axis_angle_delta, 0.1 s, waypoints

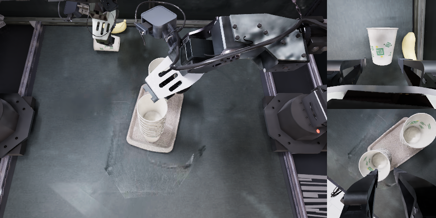R -5 -23 274, 18 36 -92, 66 -74 -15, 24. L 303 139 82, 18 9 -98, 98 -12 17, 62. Camera -244 0 711, 40 -5 -92, -2 -100 5

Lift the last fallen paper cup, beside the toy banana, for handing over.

right position: -0.1 0.1 0.3; rotation: 0.82 0.47 0.34 0.4; gripper: 2.5
left position: 0.0 0.0 0.0; rotation: 0.40 0.31 -0.86 0.7; gripper: 6.3
